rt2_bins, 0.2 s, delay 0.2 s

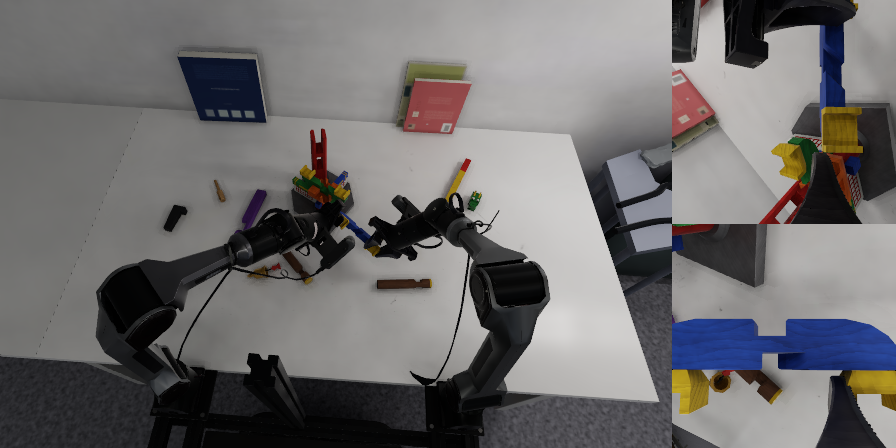R 330 -111 76, 6 58 -81, -33 -76 -56, 32. L 335 -4 171, 56 -36 -75, -43 65 -63, 45. Camera -125 -22 948, 51 1 -86, 5 -100 2

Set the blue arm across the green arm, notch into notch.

0 128 128 128 128 128 128 255 136 121 116 128 128 128 142
